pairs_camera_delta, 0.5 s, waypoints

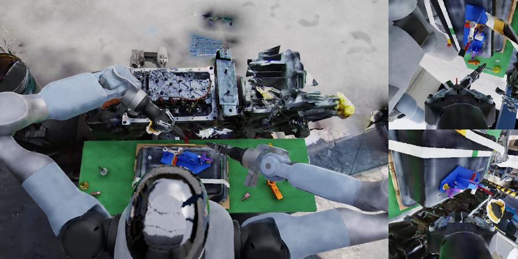R 57 56 1142, -68 -22 70, -68 -15 -71, 17. L -35 29 1018, 76 62 19, 32 -61 73, 2. Camera 1726, 1 -38 -92

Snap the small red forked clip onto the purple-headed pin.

R: position x=+0 y=+0 z=+0 grip=+1 | L: position x=+51 y=+57 z=+45 rotation rx=+25.4 ry=-16.3 rz=+11.4 grip=-2
